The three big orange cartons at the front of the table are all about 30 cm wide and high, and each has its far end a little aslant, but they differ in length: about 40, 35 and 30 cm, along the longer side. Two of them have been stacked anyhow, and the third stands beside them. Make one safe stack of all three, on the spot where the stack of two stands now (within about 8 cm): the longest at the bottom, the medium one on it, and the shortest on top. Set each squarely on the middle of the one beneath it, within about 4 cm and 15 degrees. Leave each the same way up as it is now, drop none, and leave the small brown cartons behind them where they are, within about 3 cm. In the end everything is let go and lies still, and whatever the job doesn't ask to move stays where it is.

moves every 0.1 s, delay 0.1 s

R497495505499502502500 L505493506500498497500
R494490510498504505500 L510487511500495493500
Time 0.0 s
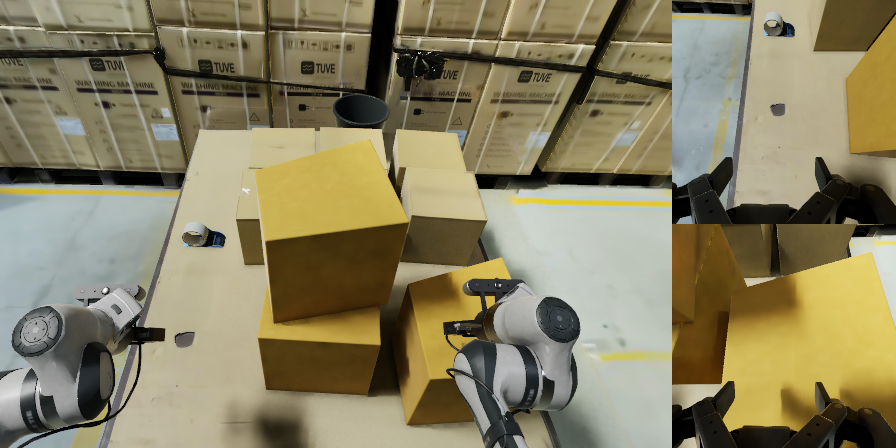C546 R588718370496589546600503503089e583668220 L402720363500588547600498504089e428667215

R489482519497507508500 L520475521500491487500
R485475526495510511500 L528466529499487482500
R480469534493512514500 L535460536497485478500
R477466539490514516500 L540457540495483475500
R476465541488515517500 L541457540493483474500
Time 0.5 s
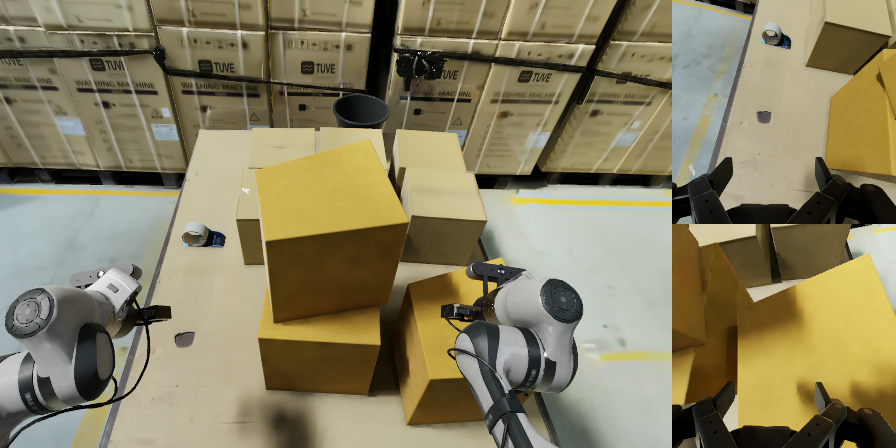C546 R585711376491589545599514493089e584662227 L409711370509586550597481517089e427662219

R475465543487516517500 L541458540492482473500
R475466542486517517500 L540461537490482473500
R475467541486517516500 L539464535490482473500
R475468539486517516500 L537468531489483473500
R475469538486517516500 L537470528489483473500
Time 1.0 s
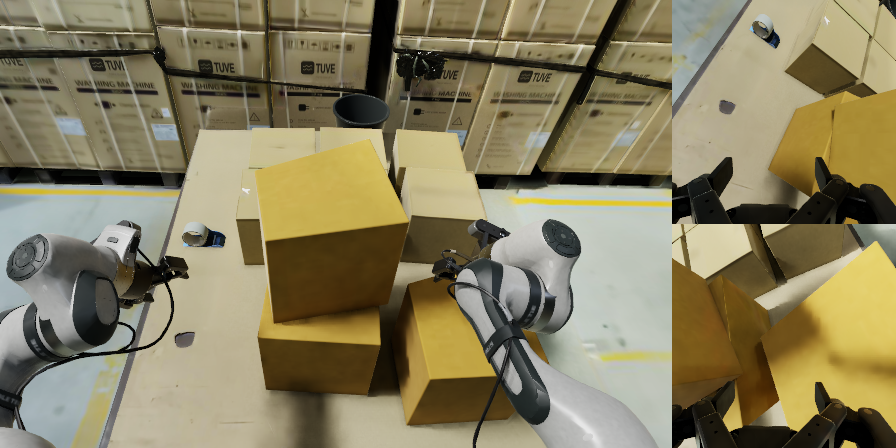C546 R577700389480591537590532470089e584650245 L422698383525584548579454540089e424652233

R475470536486517516500 L536473525488483473500
R475471535485517516500 L536474523487483473500
R476472532486516514500 L534477521487485475500
R477474530486515513500 L532478519487487477500
R480478525488512510500 L527481516489489481500
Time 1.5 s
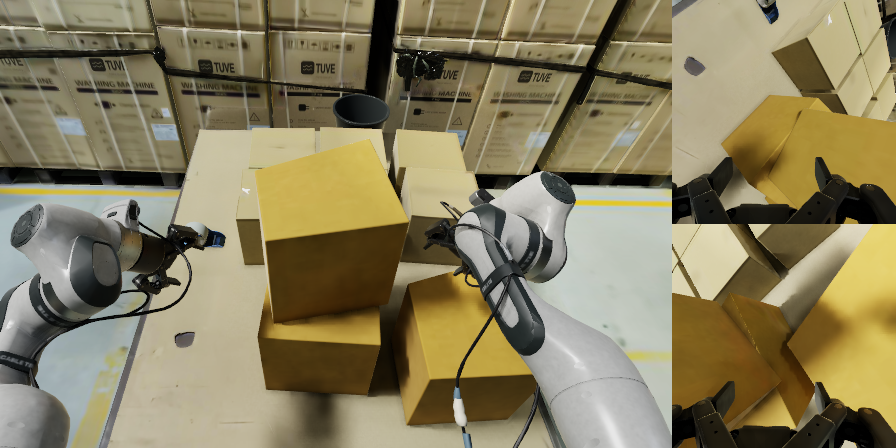C546 R570691401470591529574541447089e583643262 L433690391542579544551439561089e422647243

R483481521490510509500 L523483513491491485500
R488486514493506506500 L517487508493495490500
R492490507495504504500 L512490504496498494500
R494492502497502503500 L509492501497499496500
R495493499498501502500 L507493500498500497500
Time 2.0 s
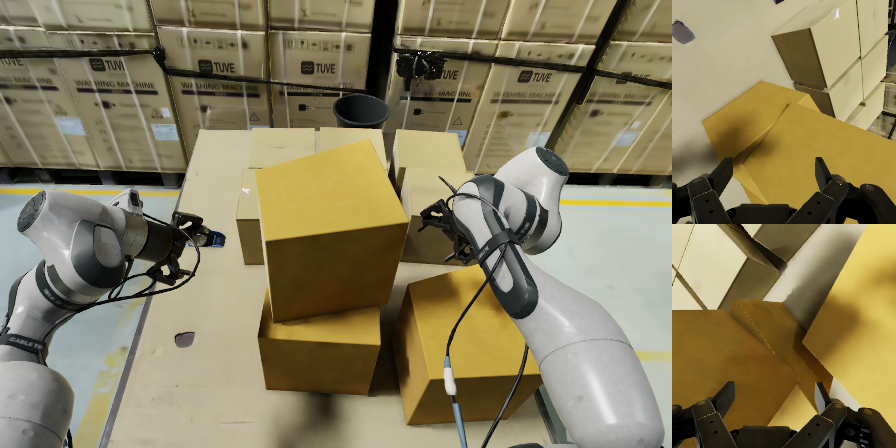C546 R566687407466591525566541437089e582641272 L438687395549577542537438570089e422645248

R495494498498501502500 L507493499498500497500
R495494498498501502500 L507494499
R496495499 L506495499
R497497500 L504497500
R498499501 L502499500
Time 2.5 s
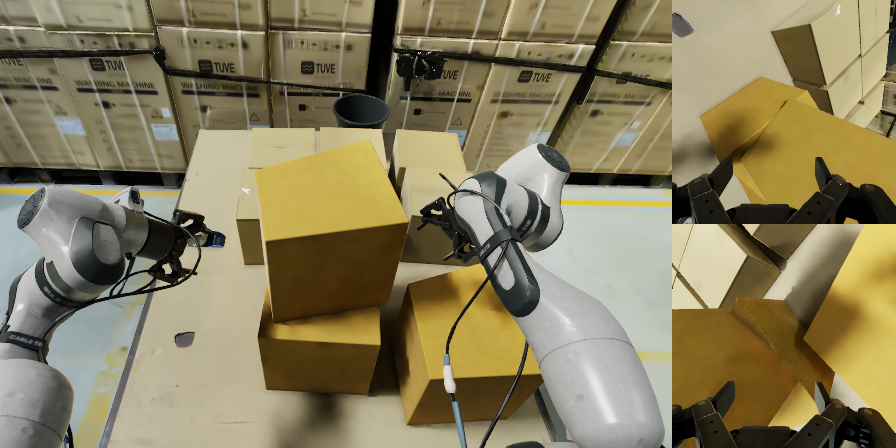C546 R565686407465591524565542436089e582641273 L439685395550576541535439571089e422645249

hold
hold
hold
hold
hold
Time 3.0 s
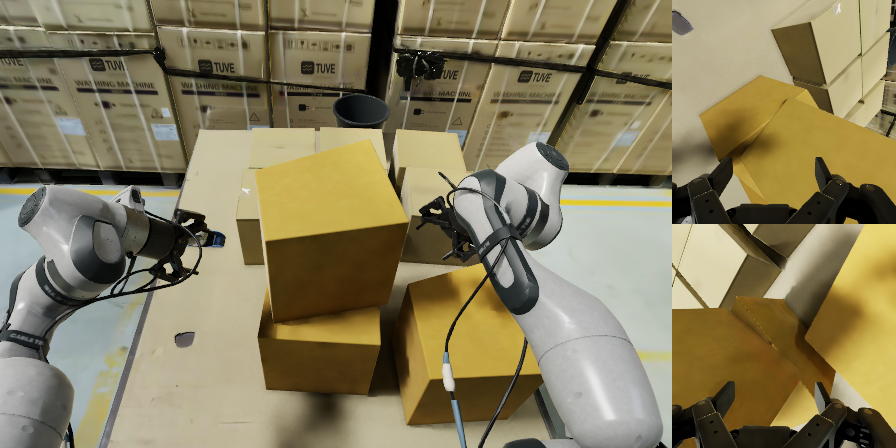C546 R565686407465591523564541436089e582641274 L440685395551576541535439571089e421645249

hold
R498497503499502501500 L503497502499498498500
R495495506497504503500 L507495505497496495500
R491490512495506505500 L512491509495494491500
R488487518493508506500 L517488513492493488500
R485484524490510507500 L522485517490491485500
R483482529489512508500 L525483520488490484500
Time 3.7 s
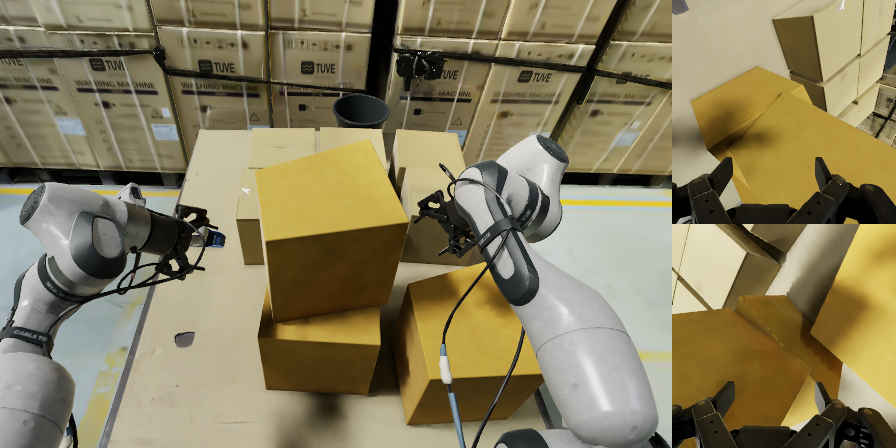C546 R562683409462590522558542430089e582641277 L444682397556573540524440576089e421644251

R481480532487513509500 L527481523486489482500
R480479534487514509500 L528480524484489482500
R479478535486514509500 L528479525483489481500
R478478535486514508500 L528479525483489481500
R479479532487513507500 L528480525483490482500
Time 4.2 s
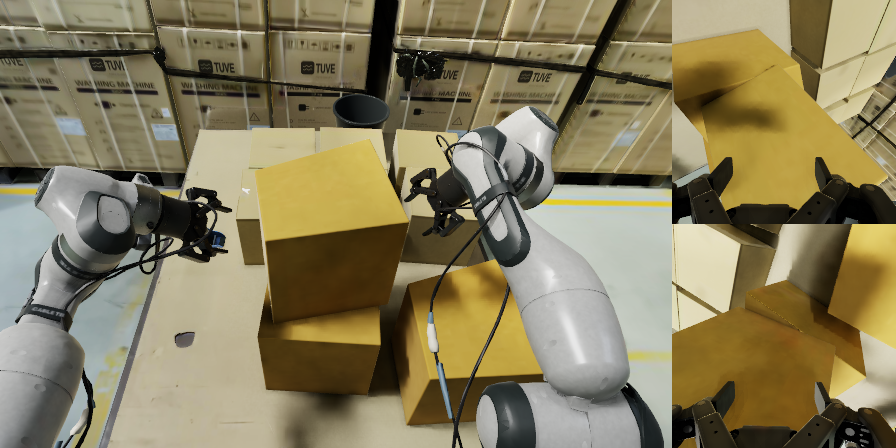C546 R554675419454587515540535415089e580642292 L454675403567565536499452588089e420642260

R480481530488512506500 L527481524484491484500
R481483527490510505500 L525483521486493486500
R481484524491509504500 L523485520487494488500
R484487520493507503500 L518489516490495491500
R486490517495506503500 L514492513492496494500
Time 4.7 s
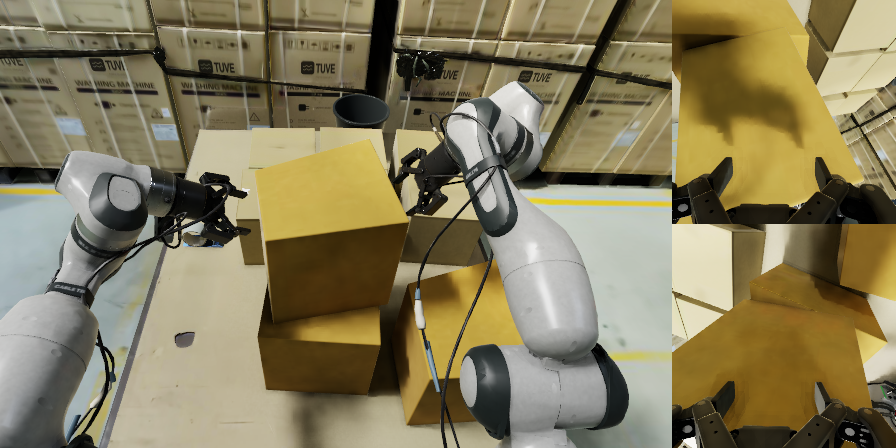C546 R545669427448585509526526407089e579645307 L464668410576557532482471594089e420641269

R487496509497505502500 L514498510496498497500
R487501502498504501500 L515502507
R486502497 L515503505
R486501497499502501500 L514502505501500500500
R483499494499500502500 L519500503501501499500
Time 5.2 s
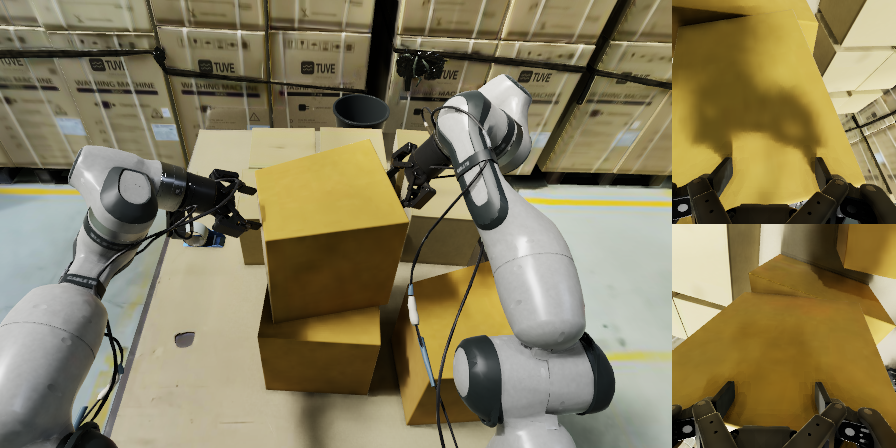C546 R540668429447584508522522405089e578647311 L469667412578555530480477595089e420641273

R474496491498498504500 L525498500501503498500
R467492488498497506500 L531494499501503497500
R459488485497496507500 L538490498501504496500
R459475485498496507500 L538475498502504495500
R458462485499497508500 L538461498502504495500
R459446485499497508500 L538445498502504495500
R459433485499497508500 L538433498502504495500
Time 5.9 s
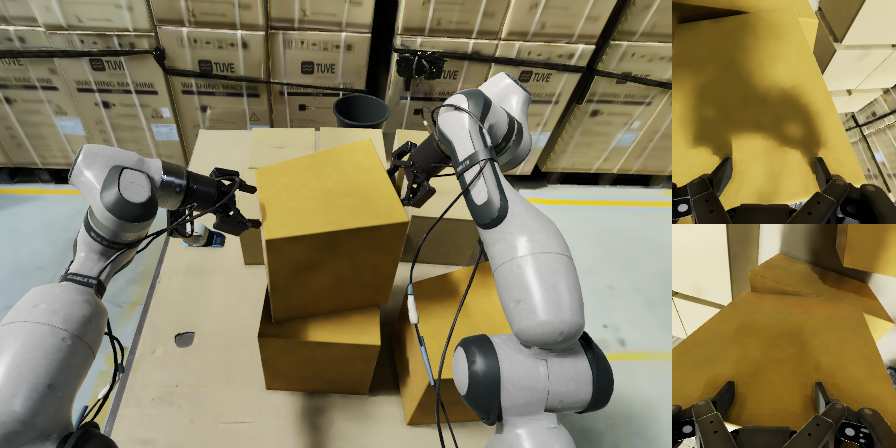C546 R540666429447584507521522405089e578647312 L470665412578554530479477595089e420641273

R459442486499496508500 L537444498502504495500
R457457488499496508500 L535460499502504496500
R456472490499495507500 L535477501501504497500
R456480490499495508500 L534485501500504497500
R456482488498496508500 L534487501500504498500
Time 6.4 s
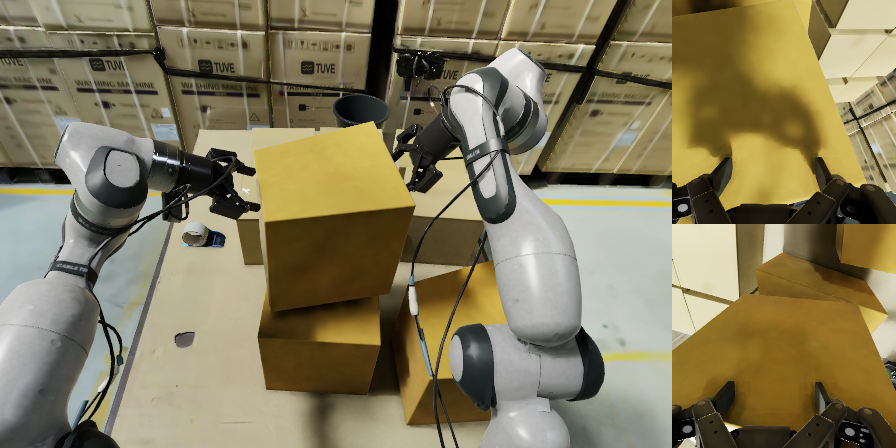C546 R540655428447584508521522405089e578649318 L470652412580552530479476595089e420641273

R457480487499496508500 L535486499501504498500
R457478485499496508500 L535485498501504498500
R457477484499496508500 L535485497501504498500
R457478484499496508500 L535485497501504498500
R456478484499496508500 L535486497501504498500
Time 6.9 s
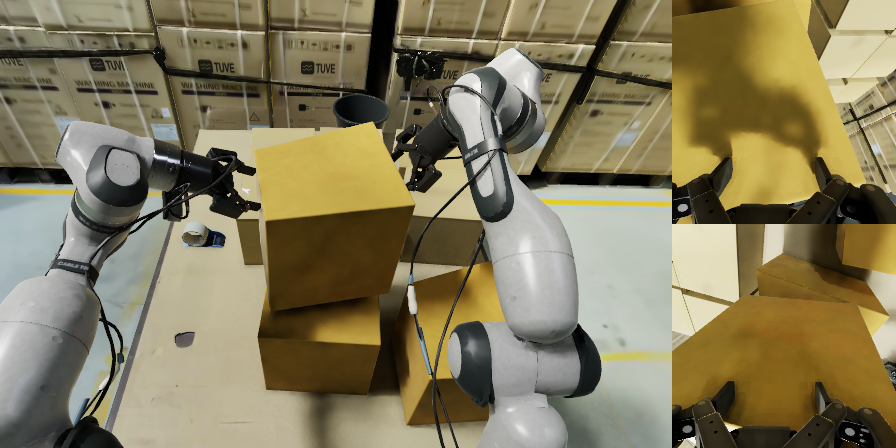C546 R540655429447585508521522405089e578650319 L470653412580552530479477595089e419641274

R456479484499496508500 L535486498501503498500
R456479484499496508500 L535486498501503498500
R450479481499496508500 L528487496501504498500
R443480478499497508500 L521488493501504498500
R431480472500498509500 L509489490502505498500
R422481467501499509500 L499490486502506498500
R410481460501500509500 L488490482503508498500
R404481453502501508500 L481491478504509498500
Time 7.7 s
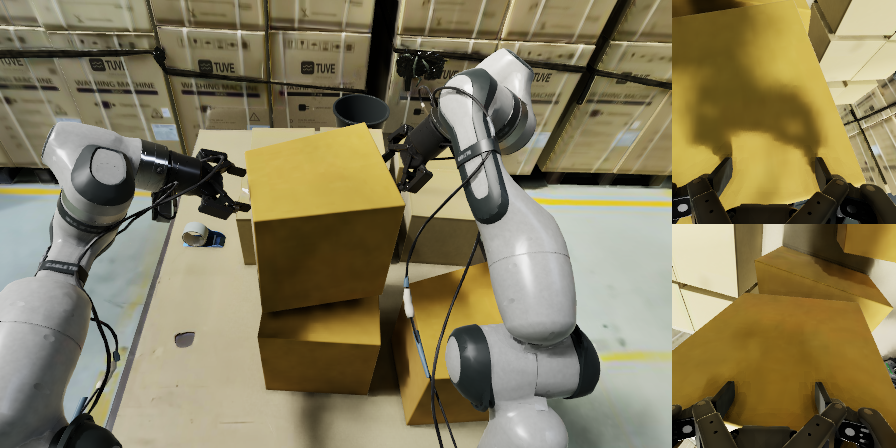C546 R533655427446584508520522405089e577649316 L463653411580552529480478595089e418641274

R397482447502503507500 L473490475505510499500
R393483445503504507500 L468489474505511499500
R390484444503505507500 L465486474505512499500
R389484445503505508500 L464484476505513499500
R390483449502506508500 L464482481505513499500
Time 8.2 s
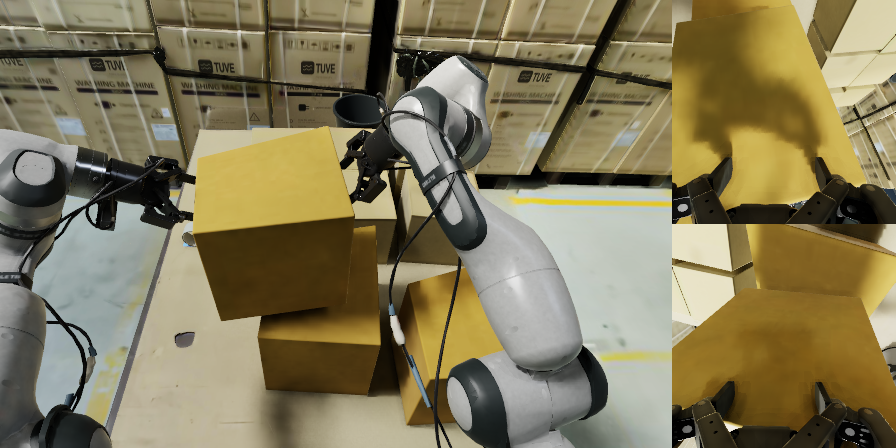C546 R508653417446583512516524404089e573644304 L438654404581552527484476596089e415641274

R391482452502506508500 L464481485505514499500
R391481456502506509500 L464479489504514499500
R390479460502506509500 L463478492504515499500
R390483463501506509500 L462482494504515499500
R390487466502506509500 L462486496503515498500
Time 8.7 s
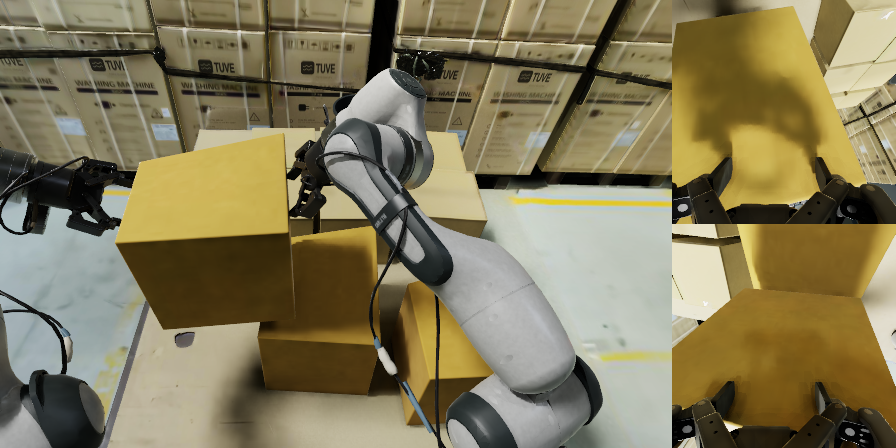C546 R480652404447583517509525404089e569643297 L409653397582552522490475596089e409642283

R394499471502505510500 L465499498503514497500
R397510476502504510500 L469509500503513497500
R409526482502503510500 L481525502503513496500
R420538485502503510500 L492535503503512496500
R432548483503502510500 L504544498503512495500
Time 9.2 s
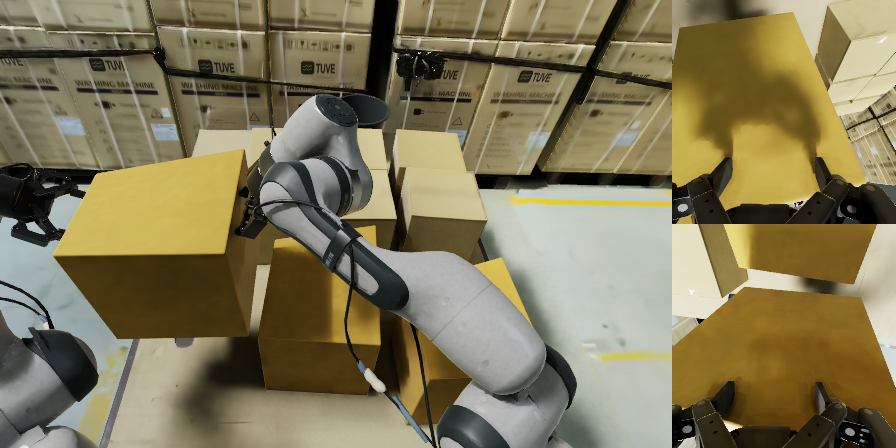C546 R456660397449584520503525403089e565644298 L384662396583553517497475597089e400647299

R440553478503502509500 L511550492503511495500
R446554468503502509500 L518552480503511494500
R451552459504503509500 L522553472504510494500
R456548450505503509500 L527551463504510493500
R461544443505503509500 L531550457505510493500
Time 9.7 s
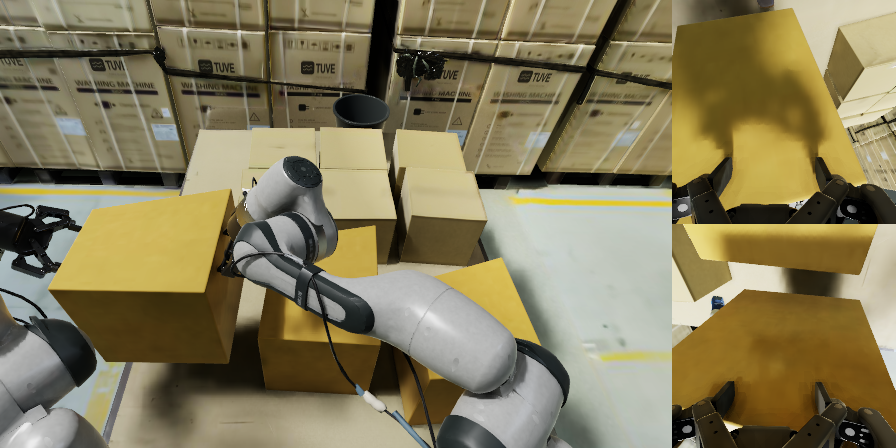C546 R445688393450584520500523403089e564644296 L374689394583554512501476597089e396650304

R465539439506503509500 L536547451505509492500
R468535437506503509500 L538544448505509492500
R471531440506503509500 L540540448505508492500
R472527443507503509500 L541537450505508492500
R473523451507502509500 L542534456505507493500
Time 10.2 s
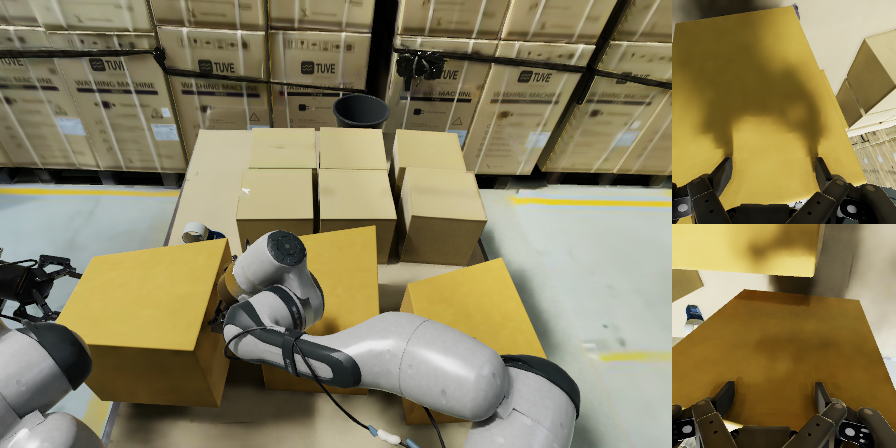C546 R441713376451584522495522403089e565642288 L370714379585553508505476597089e396649302

R472519457507501509500 L542531461505507493500
R472513465507501510500 L542527467504506493500
R471509470507500510500 L541524471504506493500
R470503476506500510500 L540520476504506493500
R468500481506499510500 L539517480503505493500
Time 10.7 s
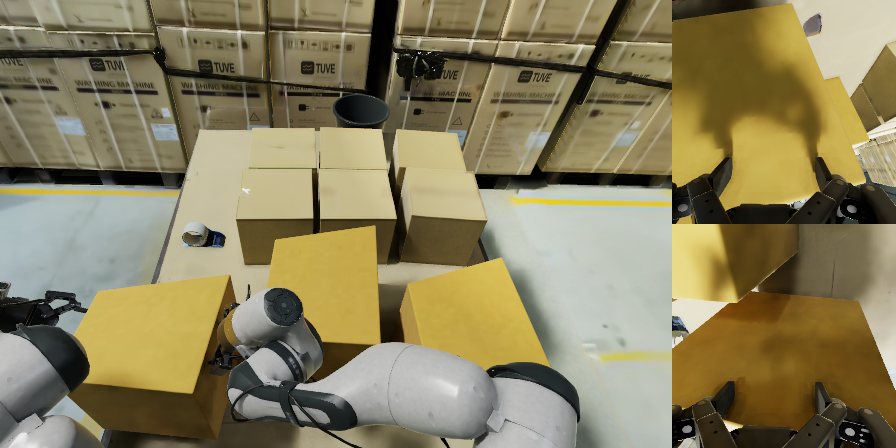C546 R442732363452584524492523403089e565642285 L370731369585552507507475597089e396649301

R466495486506499510500 L538512484503505493500
R464491489506498510500 L536510486503505493500
R463486492506498510500 L536505488502505493500
R463482493506498511500 L535501489502505493500
R463478494506498511500 L535498491502505493500
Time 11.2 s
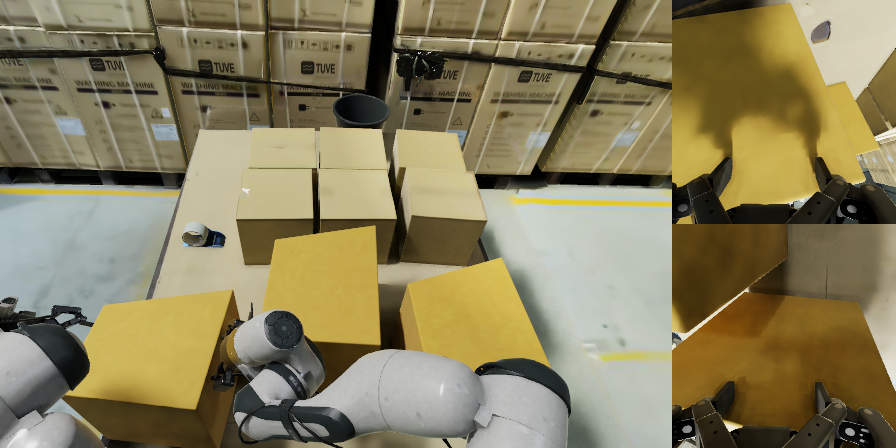C546 R443742360453584525491524403089e564642287 L371741366585552507508474596089e395649302

R463477495506498511500 L535497491502505493500
R465475495506498510500 L534495491502504493500
R467475495506498509500 L533495492502504494500
R469475496505497509500 L531494492502504494500
R471476496505497509500 L530494493502504494500
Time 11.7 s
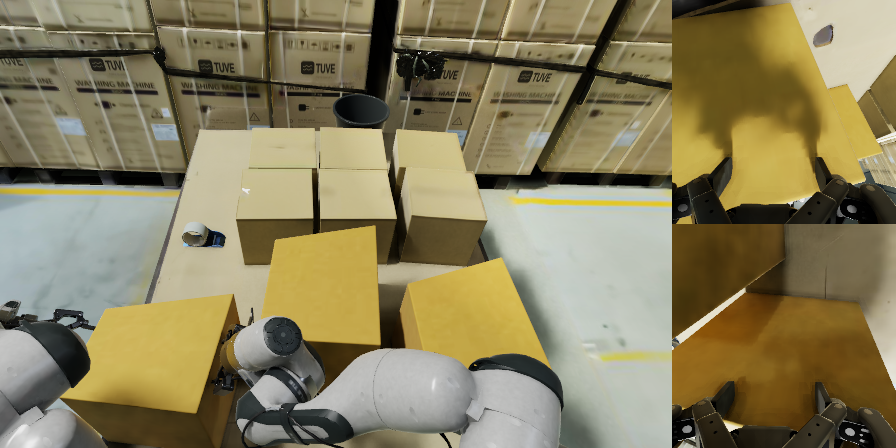C546 R442745359453584526490524403089e562643289 L371744366585552507508474596089e395650303

R471476496505497508500 L530493493502504494500
R471476496505497508500 L530493493502504494500
R472476496505497508500 L530493492502504494500
R472476496505497508500 L530493492502504494500
R472476496505497508500 L530493492502504494500
R472476496505497508500 L530493492502504494500
R472476496505497508500 L530493492502504494500
R472476496505497508500 L530493492502504494500
R482484497503498505500 L520496495501502496500
R492493499501499503500 L509498498501501498500
R504496499501500501500 L496499499500501499500
R516500498500500500500 L484500501500500500500
R520489500 L483490504
R524478502502497500500 L483480507500499501500
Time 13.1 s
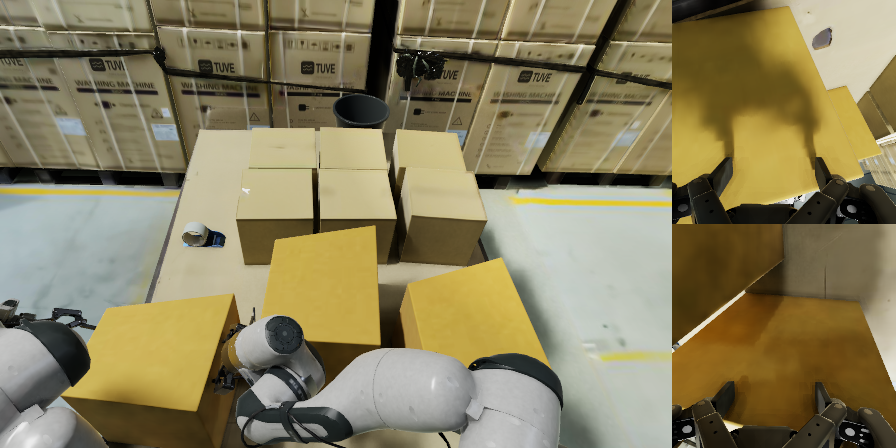C546 R443745360452584525488522403089e563643288 L369744367585553507509474596089e394651304

R535465506504497500500 L490467513500499503500
R544455508505496500500 L496457518500499504500
R560453511505496500500 L510454521500498505500
R573454512505496500500 L522454521500498505500
R585461512505496500500 L543461520500497506500
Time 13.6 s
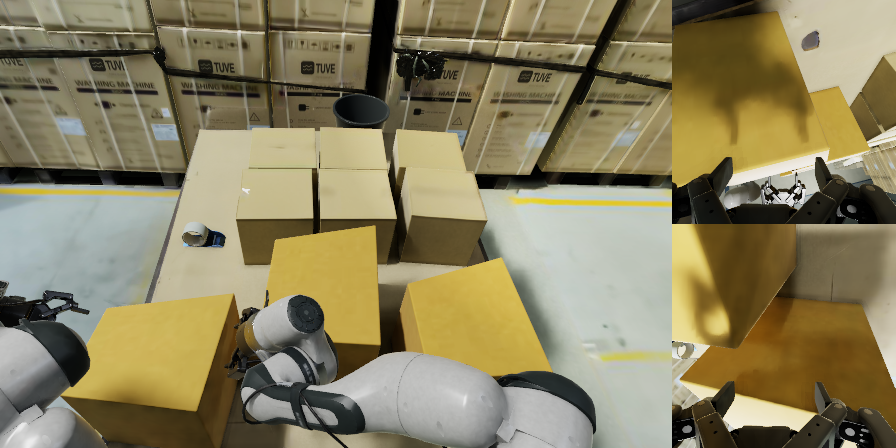C546 R452734365451583525490523403089e570642281 L366733373583556507509475597089e395650303

R591468510505496500500 L558468520500497507500
R595477508505495500500 L573479518501496508500
R597483506505495501500 L584488515501495508500
R598489505504495501500 L590495510501494508500
R598492504504496501500 L591500505502494507500
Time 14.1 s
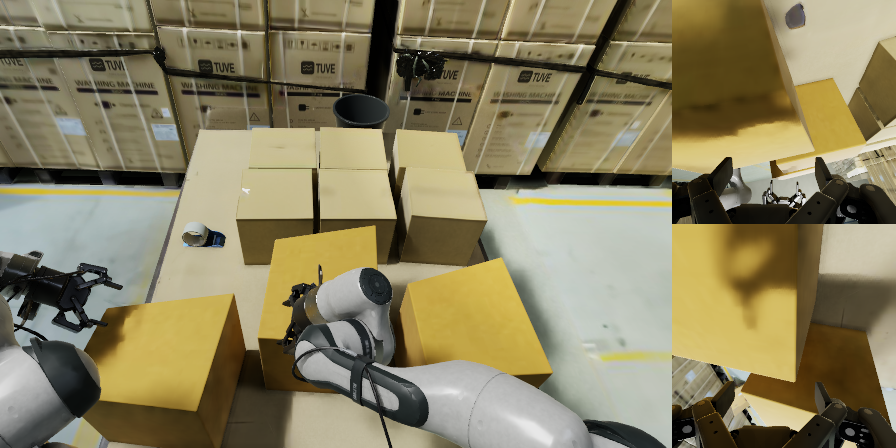C546 R483723374450582526492526404089e586643267 L388722382578562506510478597089e404644292

R597495504504496501500 L591503502502494507500
R596497504504496501500 L590505500502494506500
R596499503504495501500 L589506499502494506500
R596500503505495501500 L587507499503494507500
R595501503505495500500 L586507499503494507500
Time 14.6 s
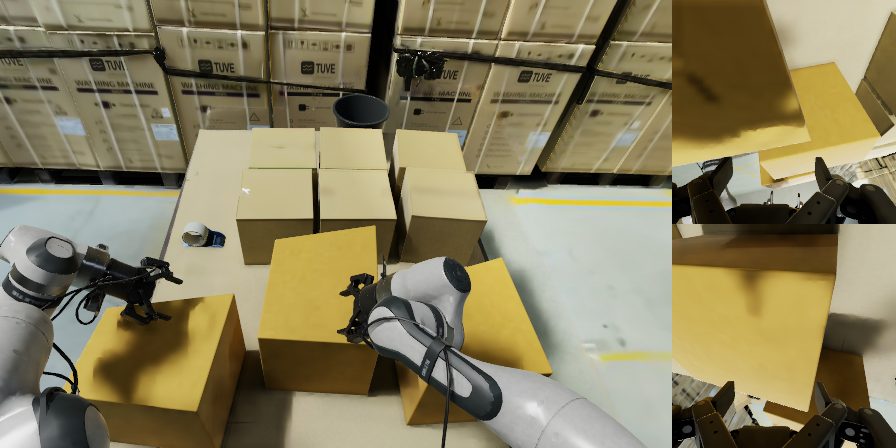C546 R517720380447580527494527404089e597647255 L423721387574567507509480597089e414641276

R593501503505496500500 L584506499503494507500
R592501502505496500500 L583505498502494507500
R591501503504495500500 L582504499502494507500
R590499503504495499500 L580502499502494506500
R589497505504495499500 L579500500503494506500
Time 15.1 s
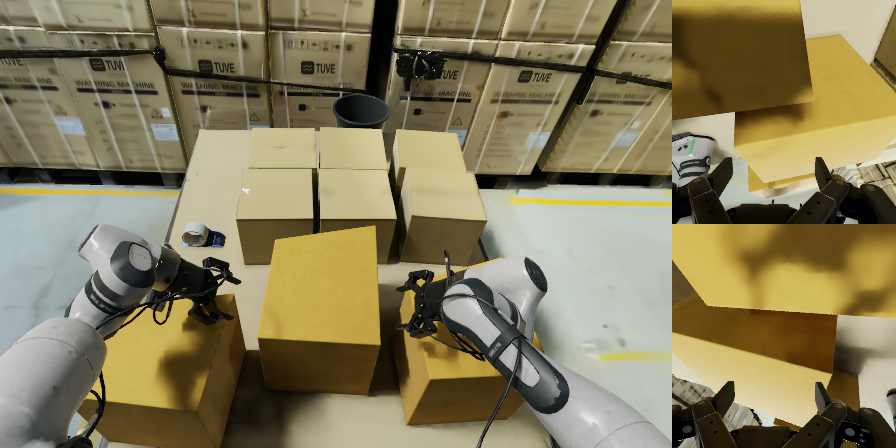C546 R551719384445578528495531405089e601651248 L458722388569571509508480598089e419641267

R589496507504495499500 L578499501503494506500
R589496508504495499500 L578498501503494507500
R590498509503495498500 L578497502503495507500
R591500510502495498500 L578495504503495507500
R592502511502495498500 L579495508503495506500
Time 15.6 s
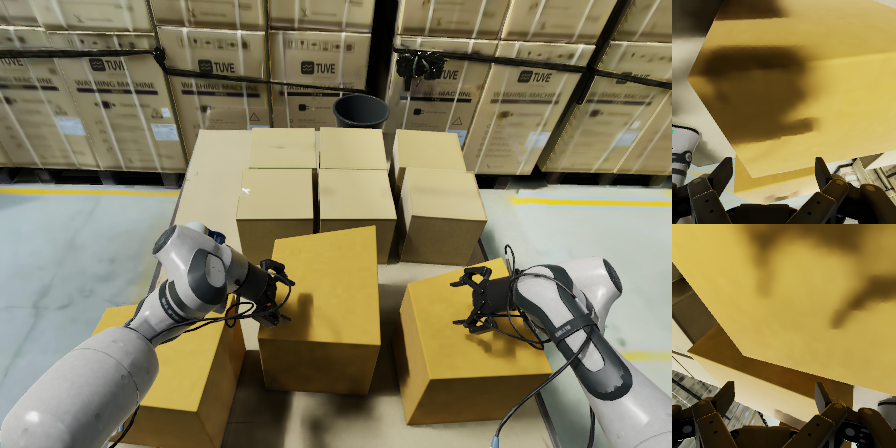C546 R584716387442575530497535406089e604652249 L490720386564576512505480598089e423641265

R593504511502495497500 L580498510502495506500
R592507512502494497500 L581502511502495507500
R591509512501494497500 L581505513502495508500
R587515513501494498500 L581510513502494509500
R583519514502494498500 L582514513503494509500
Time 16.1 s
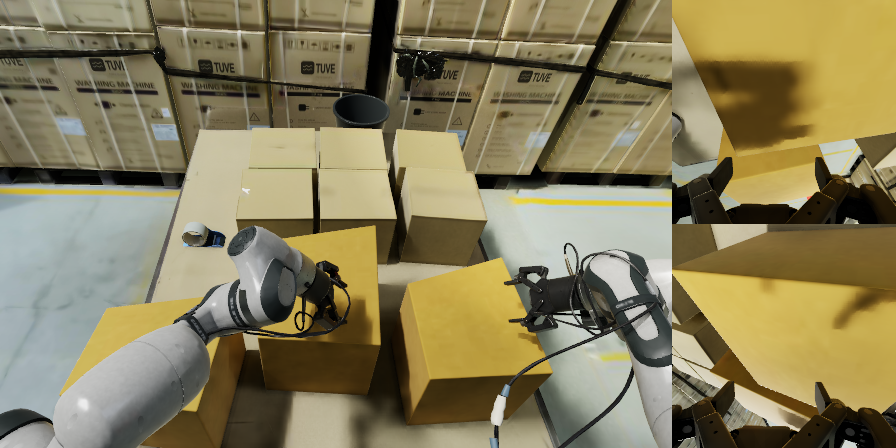C546 R618717389440573531499538408089e606648262 L522719385557581515502481598089e428642273

R559516512501495497500 L558512514503496505500
R547520510501495496500 L552516513503496504500
R538522508501495496500 L547521513503496505500
R530525506501496497500 L542523511503496506500
R522525503502497499500 L540523508503496504500
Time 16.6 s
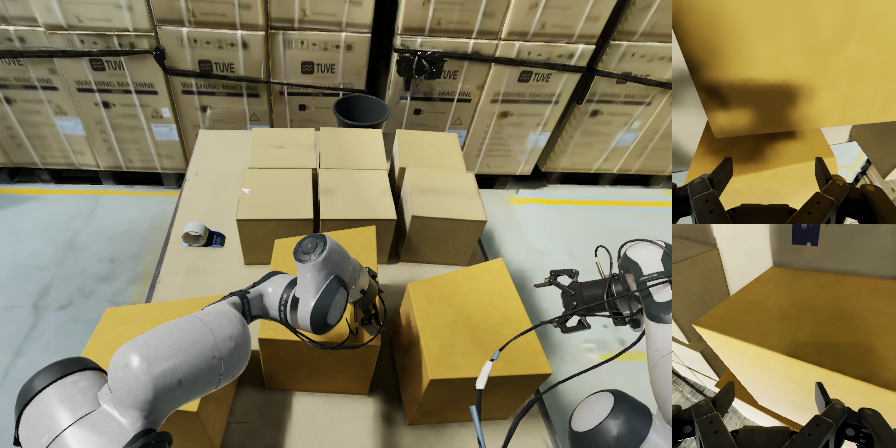C546 R639724392439573530503540408089e609646280 L544726385548586518498481598089e433643288

R513517501502497500500 L528515509503498501500
R509512500502497500500 L516508509503499500500
R506508500502498500500 L507501509503499500500
R504506500502498500500 L502497508504500500500
R504506500 L501496506504500500500
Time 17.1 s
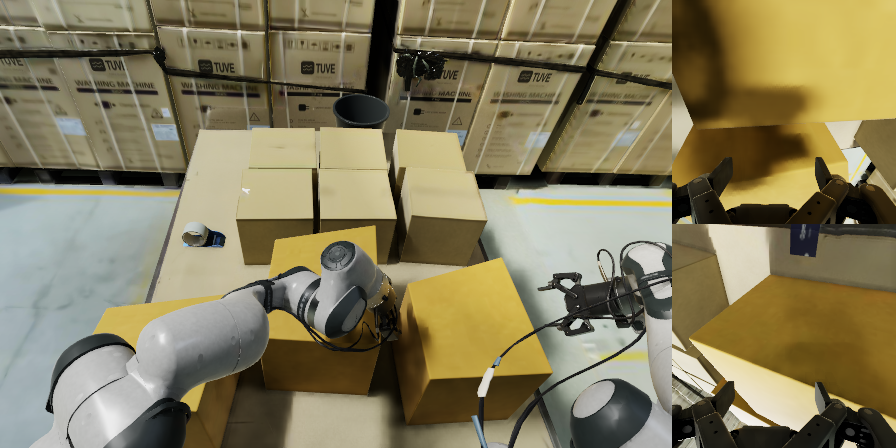C546 R643727393439573529504540408089e611648283 L552731386546587518496482598089e436646297

R504506500 L501497505504500500500
R503505501 L500498504504500500500
R502504501 L500499502
R501502501
L499502499
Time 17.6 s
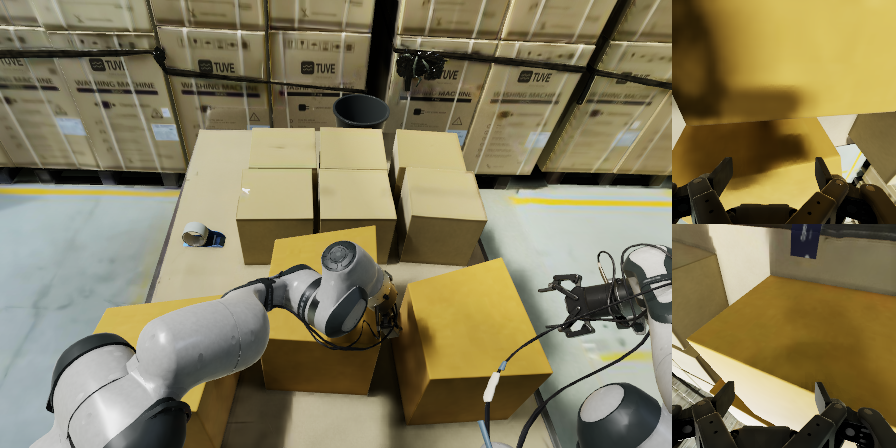C546 R644729393438573529505541409089e613649282 L552730388546586521496478598089e436646297

L498502498
L498502499
L498501499
hold
hold
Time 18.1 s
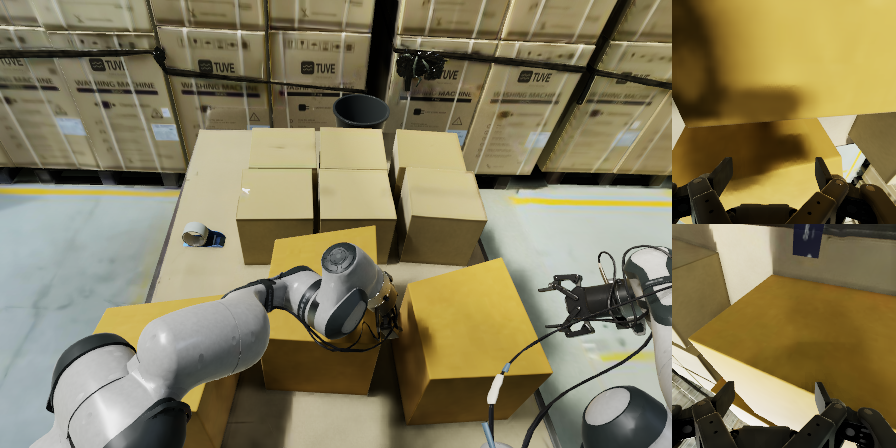C546 R644729393438572530505542409089e615649282 L552731388546586521496478597089e436646297

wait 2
R502508500 L504506499500499501500
R503515501500499499500 L509514497500497503500
R500528503500498500500 L515525496500496504500
R496538504501497501500 L521535495499495504500
R490541504502497502500 L522539498499495503500
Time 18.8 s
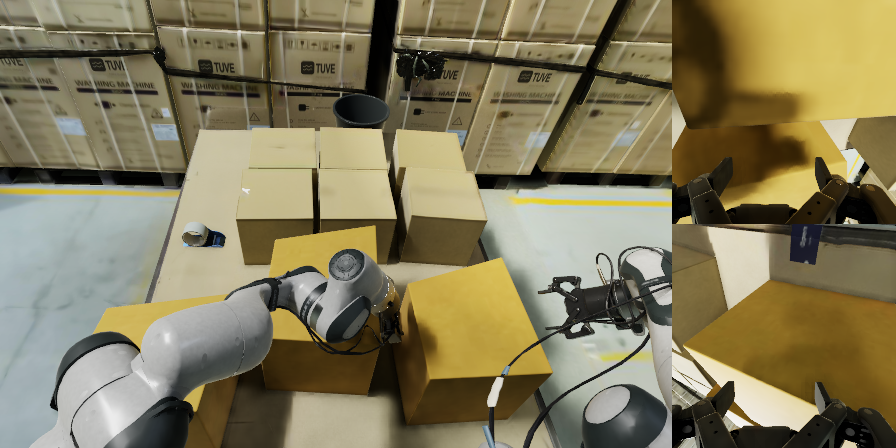C546 R645733393440574529507541409089e616650282 L554734386542588523494477597089e437647298

R485540503502497503500 L521539501499496503500
R485531502502498504500 L518531504499497502500
R487523501502499503500 L515522507
R486513500501500503500 L517511509500500501500
R484507499 L520504510
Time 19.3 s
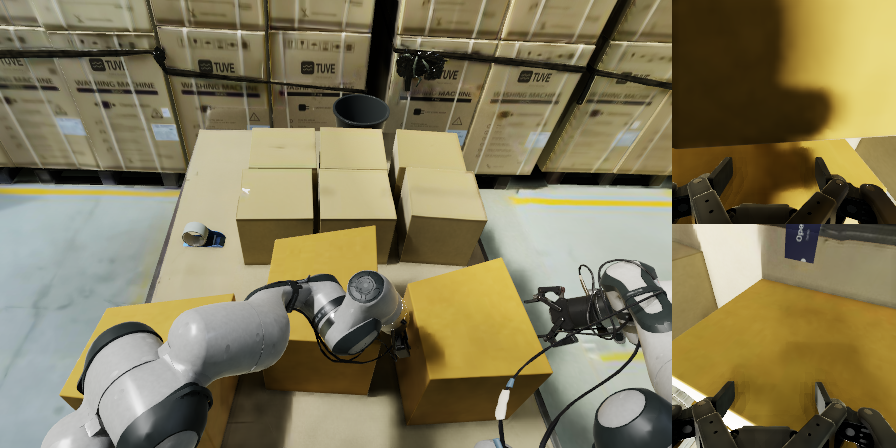C546 R641744394438574528509541409089e620652282 L559746384538589525491477597089e442650304

R482503499 L522500509
R481500499501500503500 L521500508499501500500
R477499497499499506500 L522497504499501497500
R469499496498496509500 L524494502499502495500e513506504
R461496496498495511500 L532488501500502493500e514507503
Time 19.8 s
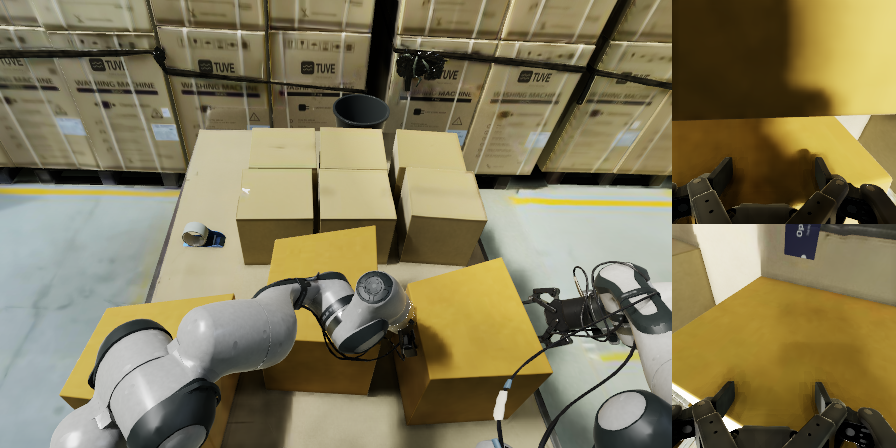C546 R638746394438574528509542410089e620652282 L563745384539589526492476597089e444652306

R454494495497494513500 L539482500500502491500
R455481497498494513500 L540468501501502490500
R455468500499494514500 L541454503501501489500
R456452500500493513500 L540438503501501489500
R456437498500492514500 L538424503501502489500
